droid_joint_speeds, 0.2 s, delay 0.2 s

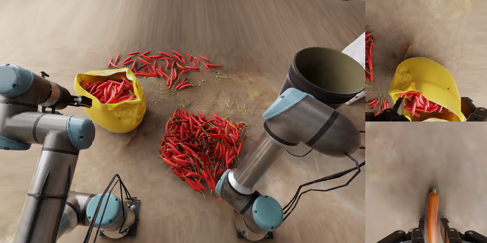R joints 47 -71 118 -137 -90 -89, 462 -542 17, 0 1 -100, -73 69 0, 27. L joints 84 -131 113 -101 -87 -5, 321 417 422, 48 0 -88, 0 100 0, 87. Camera -157 36 1031, 56 -2 -83, 1 -100 3

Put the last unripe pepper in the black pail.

[0.00, -0.17, -0.08, 0.26, 0.00, 0.00, 0.83, 0.00, 0.00, 0.00, 0.00, 0.00, 0.00, 0.00]
